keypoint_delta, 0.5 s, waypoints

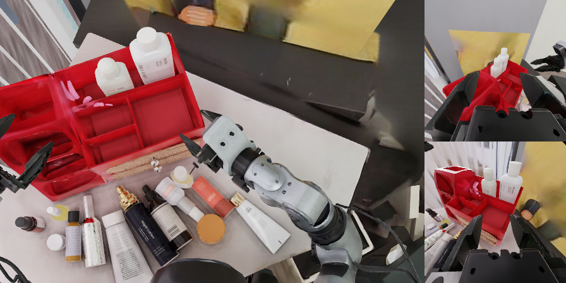R -29 711 218, -71 31 63, 66 -2 75, 47. L -274 637 183, 59 8 80, 81 -2 -59, 71. Camera 952, 0 97 26, 100 0 0

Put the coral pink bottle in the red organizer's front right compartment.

R507557447539586472551589473 L500500500504500497497500503
